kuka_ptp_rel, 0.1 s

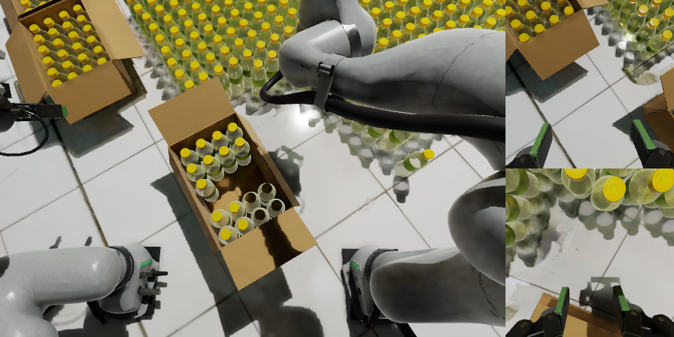R joints 13 5 11 -120 -3 126 58, 516 -165 237, 2 -2 -100, -51 -86 1, 54. L joints 5 -63 7 -161 2 127 10, 349 446 403, 48 1 -88, 1 -100 0, 91. Camera 59 -45 929, 28 4 -96, 1 -100 -4

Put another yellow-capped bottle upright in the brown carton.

R: PTP_REL {A1 -0.77, A2 1.01, A3 -0.53, A4 1.19, A5 -0.12, A6 -0.13, A7 -2.37}
R: GRIP(54.1)
